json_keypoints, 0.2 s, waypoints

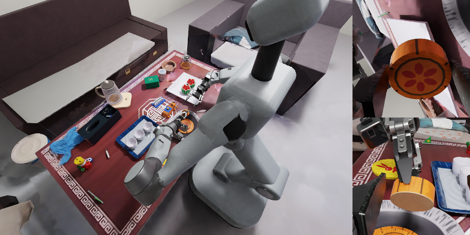R 316 -38 207, -4 99 -10, 99 5 13, 67. L 305 20 163, 20 -89 -40, 25 45 -86, 49. Camera -49 535 1035, 36 -43 -83, -76 -65 0
{"right": {"points": [320.0, -157.1, 219.3, 272.4, -40.0, 201.5, 358.8, -35.6, 212.8]}, "left": {"points": [280.8, 127.4, 211.1, 313.4, 35.7, 132.7, 296.3, 4.8, 192.5]}}

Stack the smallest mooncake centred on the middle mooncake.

{"right": {"points": [321.0, -163.8, 220.4, 273.4, -46.5, 202.2, 360.7, -42.4, 213.7]}, "left": {"points": [279.6, 119.6, 221.2, 310.2, 34.4, 137.5, 293.7, 3.6, 181.9]}}
